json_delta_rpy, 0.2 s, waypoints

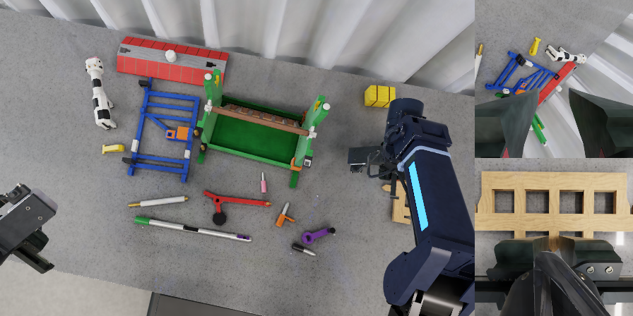R 511 -365 21, -2 -37 -93, -100 0 2, 14. L 289 316 258, 64 13 -76, 51 66 55, 34. Camera 311 -16 768, 21 3 -98, 18 -98 1

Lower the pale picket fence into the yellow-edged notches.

{"right": {"position": {"x": 3.7, "y": 9.4, "z": 49.7}, "rotation": {"roll": 0.0, "pitch": -3.4, "yaw": -2.3}, "grip": 0.00}, "left": {"position": {"x": 0.2, "y": 0.0, "z": 0.0}}}
